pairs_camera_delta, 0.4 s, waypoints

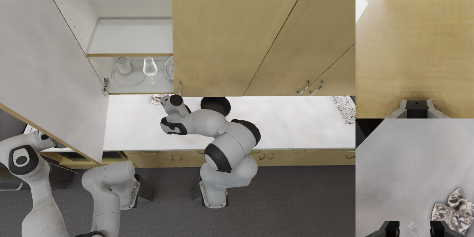R -59 -37 1150, -18 21 96, -59 -80 6, 32. L -453 47 782, 82 -30 50, 25 -60 -76, 0. Camera 1230, 1 -48 -88

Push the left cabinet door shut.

R: position x=+34 y=-2 z=+63 rotation rx=+9.5 ry=+17.8 rz=-20.8 grip=-1 | L: position x=+108 y=-35 z=+68 rotation rx=+4.9 ry=-3.6 rz=+8.1
